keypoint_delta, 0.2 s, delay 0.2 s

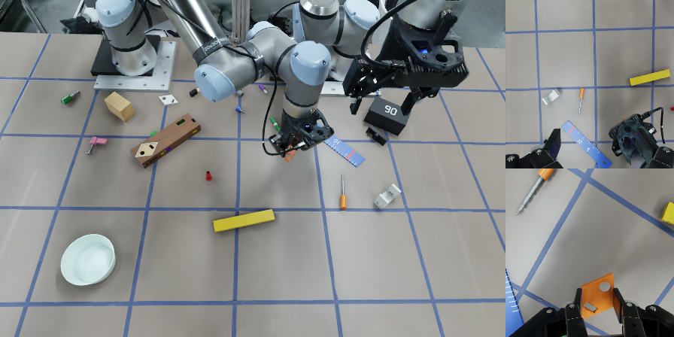R 132 710 481, 0 100 0, -84 0 -55, 39. L 243 418 369, 2 100 -8, -100 2 0, 88. Camera 803, 4 86 51, 100 -5 0

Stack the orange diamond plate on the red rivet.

R322525467469501478535500520
